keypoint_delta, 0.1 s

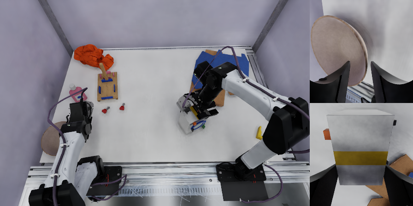R 186 732 384, -30 94 -14, -45 -1 89, 72. L -371 783 300, -49 78 38, 86 51 6, 36. Camera 855, -2 86 50, 100 2 0

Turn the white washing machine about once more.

R500500500498500504502500496 L499513494502504489509510494
